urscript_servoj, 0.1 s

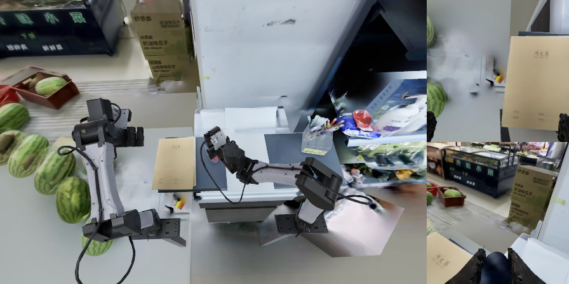R joints 57 98 53 38 23 -1, 329 71 172, 83 55 -12, 56 -83 7, 20. L joints 12 76 98 -84 5 10, 271 356 261, 46 1 -89, 1 -100 -1, 94. Camera -136 43 920, 50 1 -87, -3 -100 -2
servoj([0.9967, 1.7118, 0.9165, 0.6676, 0.3976, -0.0165]) # right
rq_move(202) # right
servoj([0.2140, 1.3341, 1.7124, -1.4715, 0.0900, 0.1722]) # left
rq_move(0) # left

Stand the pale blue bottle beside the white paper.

servoj([0.9957, 1.7634, 0.8677, 0.8473, 0.3722, -0.0288]) # right
rq_move(255) # right
